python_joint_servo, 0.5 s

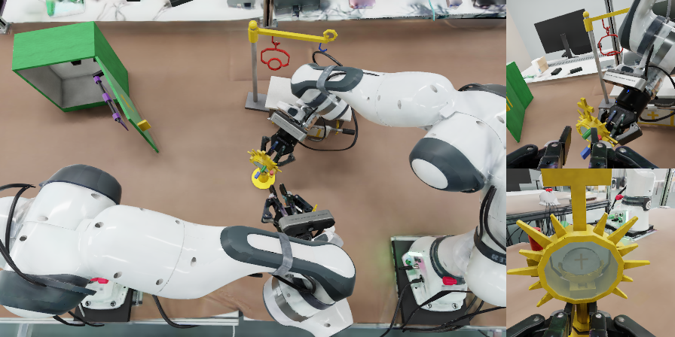R joints 48 37 -10 -106 72 98 -144, 282 11 113, -71 59 -37, 64 77 0, 17. L joints -76 26 -25 -103 64 78 -122, 161 -20 279, 90 28 -34, 19 -95 -26, 22. Camera -38 26 1051, 32 2 -95, 0 -100 -2
right.servo_j([0.835, 0.650, -0.169, -1.853, 1.254, 1.714, -2.521])
right.gripper.move(0.017)
left.servo_j([-1.326, 0.450, -0.442, -1.794, 1.114, 1.361, -2.127])
left.gripper.move(0.022)

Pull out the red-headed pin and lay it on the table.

right.gripper.move(0.000)
left.servo_j([-1.217, 0.518, -0.433, -1.601, 0.899, 1.443, -2.294])
